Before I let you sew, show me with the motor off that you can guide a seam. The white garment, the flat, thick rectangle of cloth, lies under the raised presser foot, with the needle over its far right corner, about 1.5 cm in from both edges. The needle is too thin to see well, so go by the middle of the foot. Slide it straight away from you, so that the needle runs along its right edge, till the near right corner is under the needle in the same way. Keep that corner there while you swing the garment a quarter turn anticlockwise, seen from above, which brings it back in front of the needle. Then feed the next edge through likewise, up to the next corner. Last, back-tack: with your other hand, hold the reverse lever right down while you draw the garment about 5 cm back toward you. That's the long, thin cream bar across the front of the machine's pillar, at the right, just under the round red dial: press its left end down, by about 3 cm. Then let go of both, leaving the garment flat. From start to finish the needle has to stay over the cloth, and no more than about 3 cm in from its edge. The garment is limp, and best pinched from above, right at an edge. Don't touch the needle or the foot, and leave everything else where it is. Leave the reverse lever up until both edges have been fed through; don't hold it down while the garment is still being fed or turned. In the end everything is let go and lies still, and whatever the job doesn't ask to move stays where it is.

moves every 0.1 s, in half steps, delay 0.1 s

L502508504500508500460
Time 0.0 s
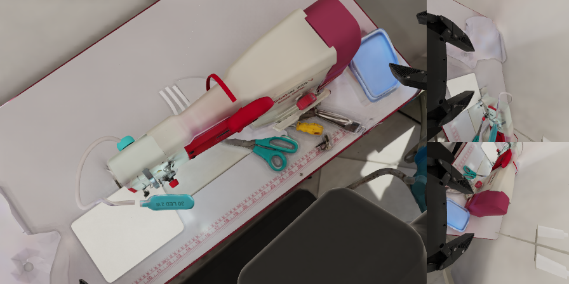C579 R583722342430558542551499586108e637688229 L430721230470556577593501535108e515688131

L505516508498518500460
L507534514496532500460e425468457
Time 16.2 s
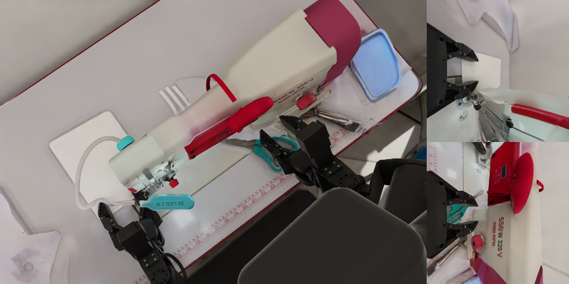C579 R531752307455565561580500560045e633693230 L446771273449544574582500557061e496709149

L500504498
L502504498
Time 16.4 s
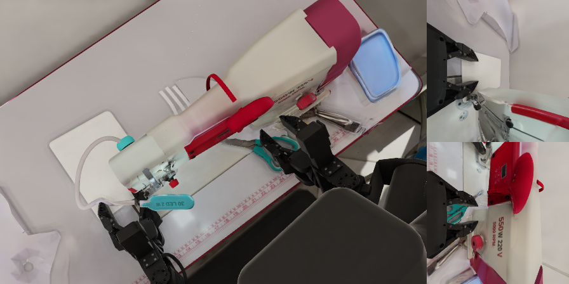C579 R531752307455565561580500560045e634693231 L446771274449544574582500557061e496709149

L502504498
L500504498
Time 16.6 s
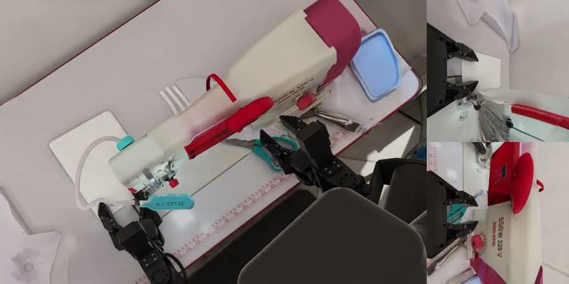C579 R531752307455565561580500560045e634693231 L446771274449544574582500557061e496709149

L500504498
L502504498
L502504496
R500510500 L502504496
R500520500 L502504498
R500532498 L502504498
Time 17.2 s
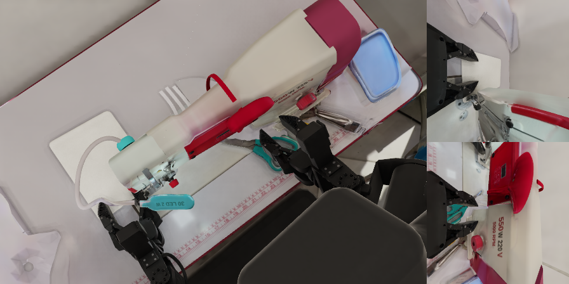C579 R531753307454564562580500559045e634693231 L446771274449544574582500557061e496709149

R500536500 L502504496
R502536500e503504512 L502504496
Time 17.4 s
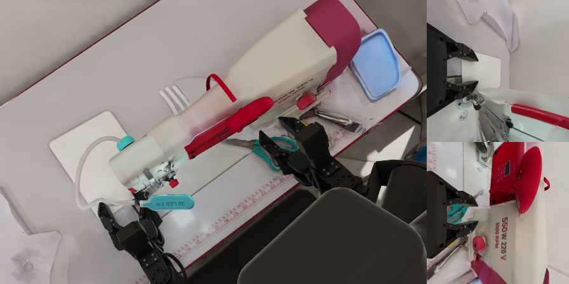C579 R530756307454564562580500559045e633694232 L446771274449544574582500557061e496709149

R504538496e503502512 L502504498
R504532496 L502504498
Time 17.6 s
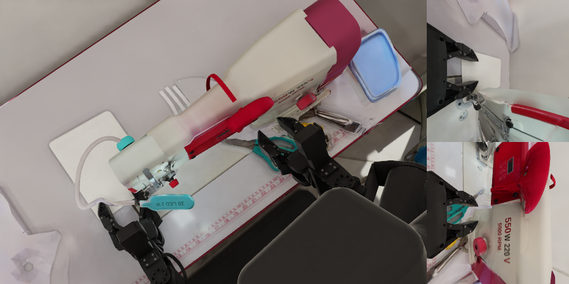C579 R530758307454564562581500559045e633694233 L446771274449544574582500557061e496709149

R504526496 L502504496
R504520496 L502504496
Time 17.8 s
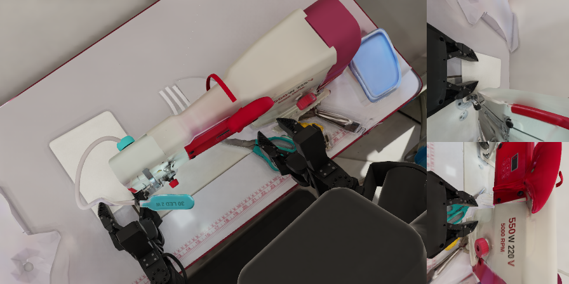C579 R530760307454564562581500559045e633695233 L446771274449544574582500557061e496709149

R504518494 L502504498
R502514494 L502504498
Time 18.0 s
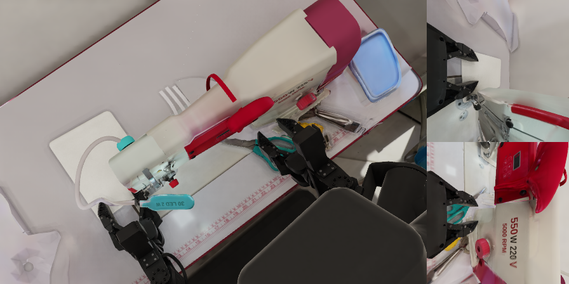C579 R530761307454564562581500559045e633695233 L446771274449544574582500557061e496709149

R502510494 L502504496
R504510496 L502504496
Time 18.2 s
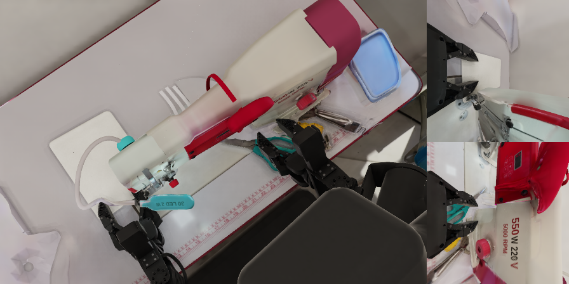C579 R530761307454564562580500559045e633695233 L446771274449544574582500557061e496709149

R504510496 L502504498
R504510496 L502504498
R504506496 L502504496
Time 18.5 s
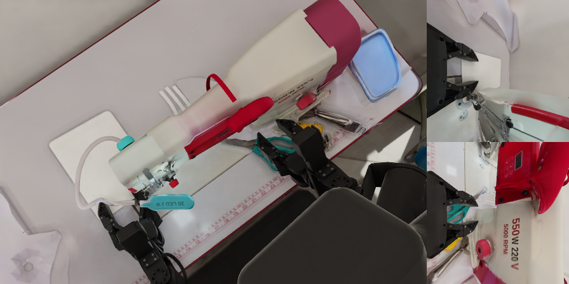C579 R530762307454564562580500560045e633695233 L446771274449544574582500557061e496709149

R504504498 L502504496
R504504498 L502504498
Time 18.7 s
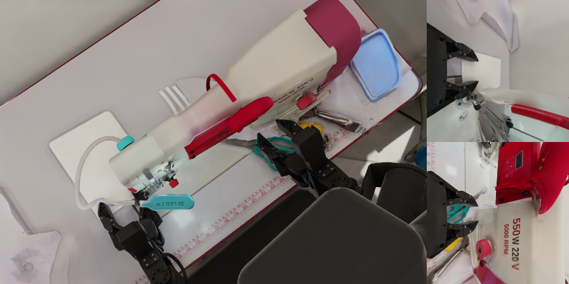C579 R530762307454564562580500560045e633695233 L446771274449544574582500557061e496709149

R502504498 L502504498
R502504498 L502504496
R502504498 L502504496
R502504498 L502504498
R504504498 L502504498
R504504498 L502504496
R502504498 L502504496
R502504498 L502504498
R504504498 L507504490
R504504498 L513504483
R502504498 L524504468
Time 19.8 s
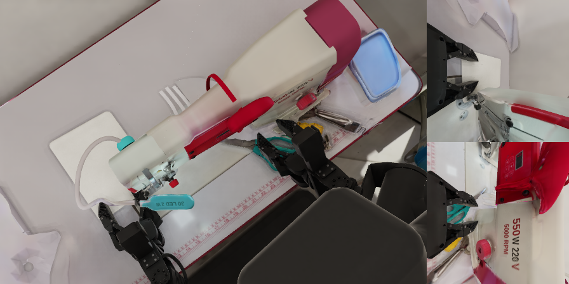C579 R530762307454564562580500560045e633695233 L446771272449544574582500557061e496708148

R502504498 L532506462
R504504498 L533506460
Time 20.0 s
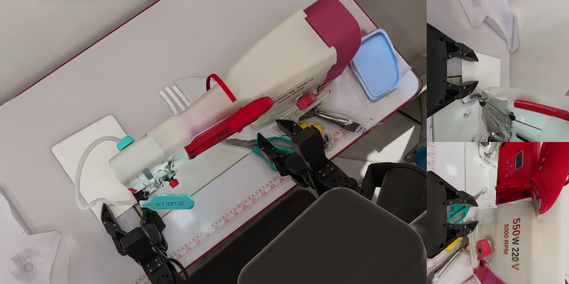C579 R530762307454564562580500560045e633695233 L449771269449543574582500557061e497707146

R504504498 L531506460
R502504498 L526506468e498482476
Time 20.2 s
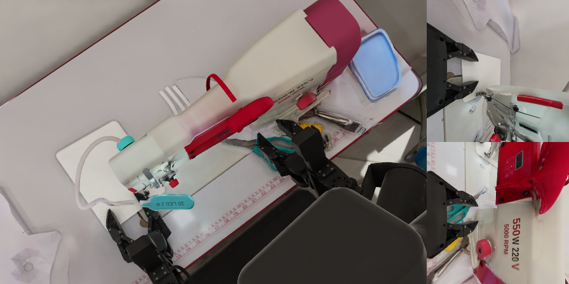C579 R530762307454564562580500560045e633695233 L451771266449543574582500557061e498705143

R502504498 L520506475e495488482
R504504498 L513506487
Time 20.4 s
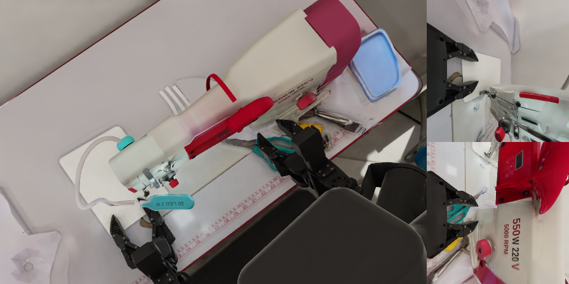C579 R530762307454564562580500560045e633695233 L453771264449544574582501557061e498703142

R504504498 L507506492
R502504498 L506506496
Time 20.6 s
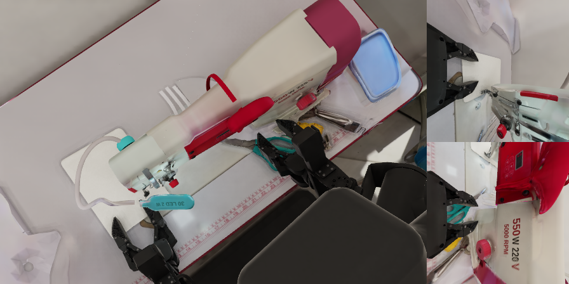C579 R530762307454564562580500560045e633695233 L453771263449544574582501557061e498703141

R502504498 L504506496
R502504498 L504506496
R504504498 L504506496
R502504498 L504504496
R502504498 L504504496
R504504498 L504504496
R504504498 L504504498
R502504498 L502504498
R502504498 L502504498
R504504498 L502504498
R502504498 L502504498
R502504498 L502504498
R502504498 L502504498
R504504498 L502504498
R502490498 L502494498
R502476498 L502486498
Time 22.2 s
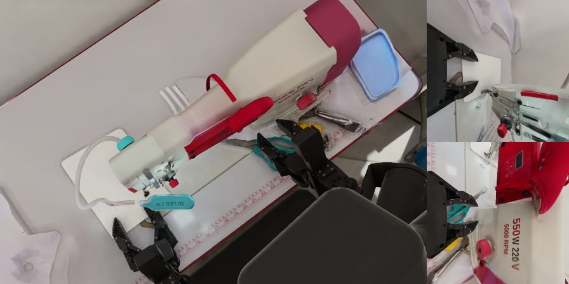C579 R531762307455565561580500560045e633695233 L454771263449544574582500557061e498703141

R502454502 L501470490
R502442504 L497454484
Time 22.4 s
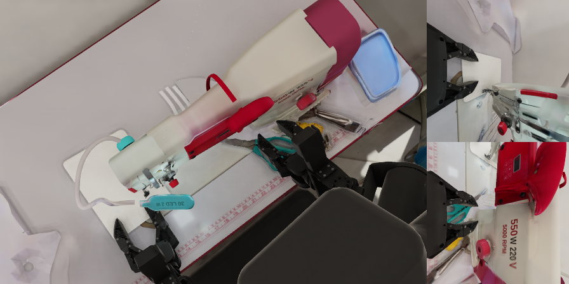C579 R531757306455565561580500560045e634694233 L455769261450546573583501556061e498701138

R511440491 L494440472
R521444477 L495438460
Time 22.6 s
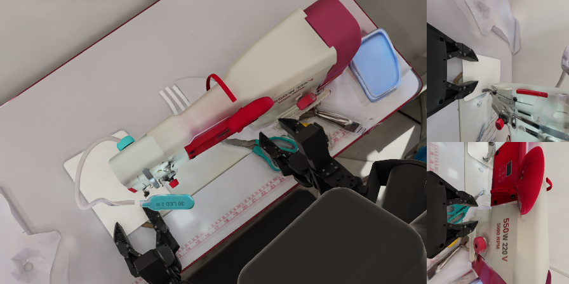C579 R531753305455565561580500560045e635692232 L455766259450546573583501556061e497698135

R530450462 L495446456
R533454458 L493452460
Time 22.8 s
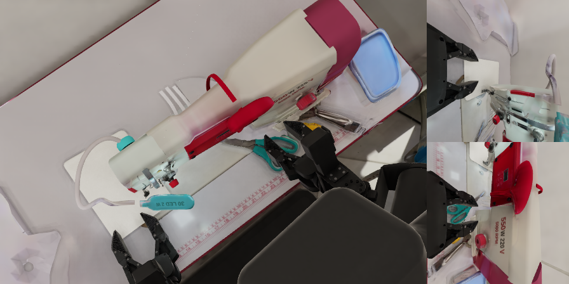C579 R534748302455565561580499560045e639687230 L455761254450546573583501556061e497693131

R526470462 L492466474
R518482473 L493476486
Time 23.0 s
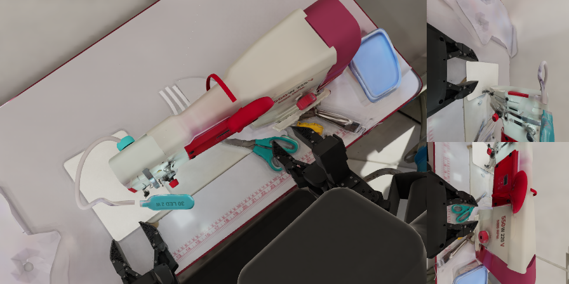C579 R538745298455565561580500560045e642681229 L455759250450546573583501556061e496690128

R507488490 L494482498
R502492498e509490509 L492484505504498504500
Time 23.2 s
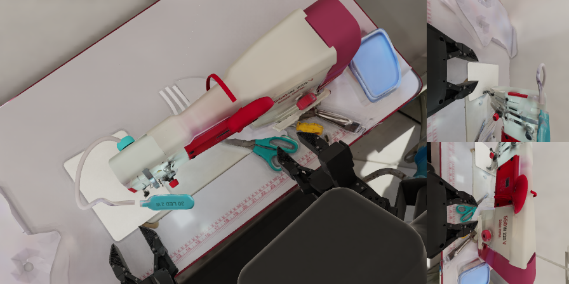C579 R539745296455565561580500560045e644678229 L455759249450546573583501556061e496689128

R496490502e507496510 L492484507504498504500
R496492502 L494486506
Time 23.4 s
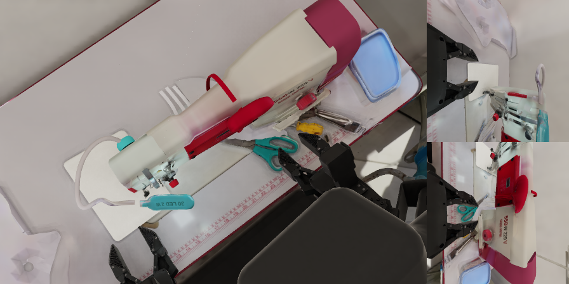C579 R539745296455565561580499560045e644678229 L455759249449546573582501557061e496689128

R496492504 L494486506
R496492504 L494486506
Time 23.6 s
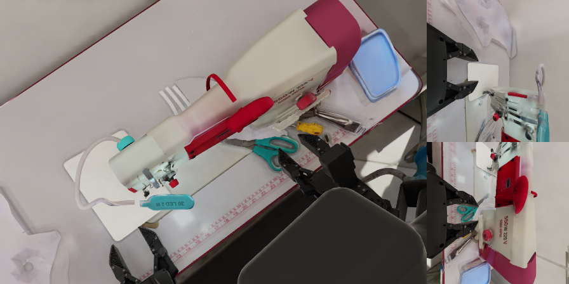C579 R539744296455565561580500560045e644678230 L455758249449545573582501557061e497689128

R496494504 L494488506
R498494502 L496492504
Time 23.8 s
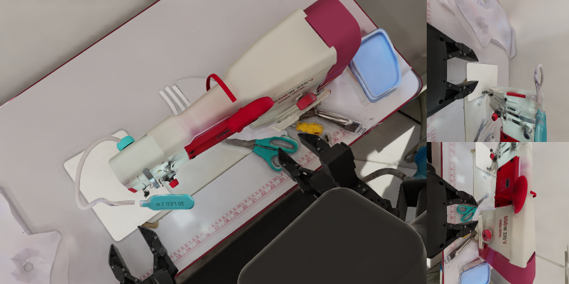C579 R539744296455565561580500560045e644678230 L455758250449545573582501557061e497689128

R498496502 L496494502
L498496502
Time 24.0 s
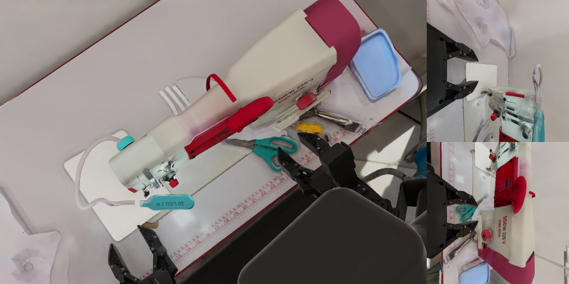C579 R538744296455565561580500560045e644678230 L455757250449544573582501557061e497689128

L498498500
hold
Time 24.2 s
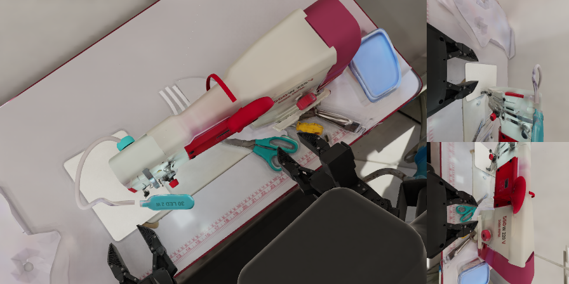C579 R538744296454565561580500560045e644678230 L455757250448544573582501557061e497689128

hold
hold
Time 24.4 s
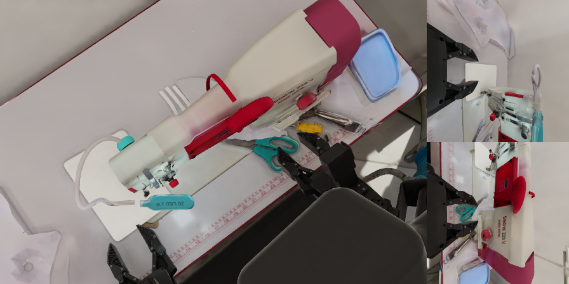C579 R538744296454565561580500560045e644678230 L454757250448544573582501557061e497689128

hold
hold
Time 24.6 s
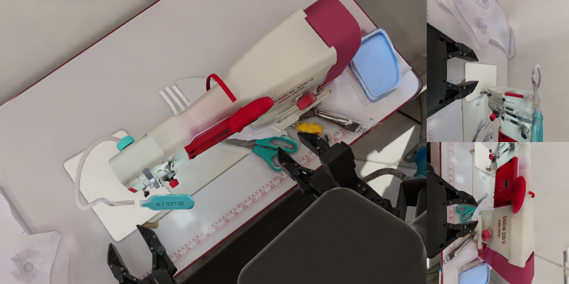C579 R538744296455565561580500560045e644678230 L454757250448544573582501557061e497689128

hold
hold
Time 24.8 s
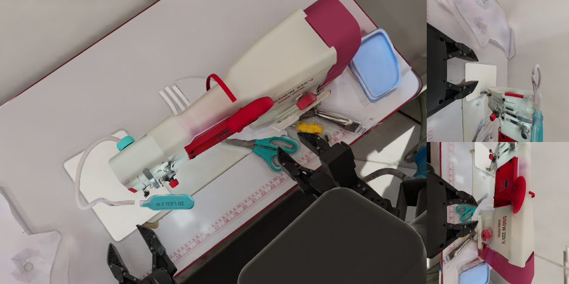C579 R538744296455565561580500560045e644678230 L454757250448544573582501557061e497689128

hold
hold
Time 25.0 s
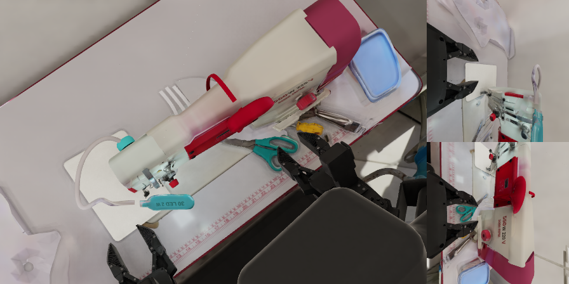C579 R538744296455565561580500560045e644678230 L454757250448544573582501557061e497689128

hold
hold
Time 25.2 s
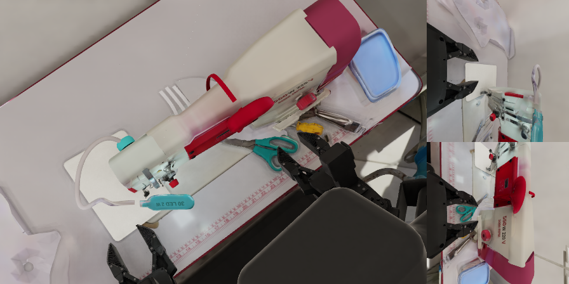C579 R538744296455565561580500560045e644678230 L454757250448544573582501557061e497689128

hold
hold
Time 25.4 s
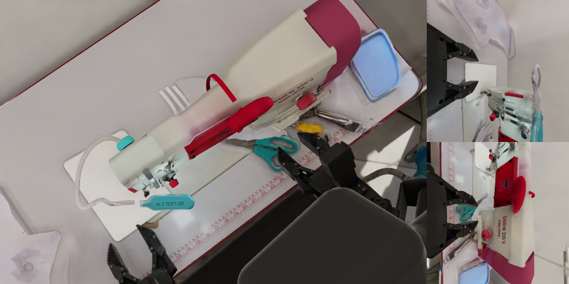C579 R538744296455565561580500560045e644678230 L454757250448544573582501557061e497689128

done
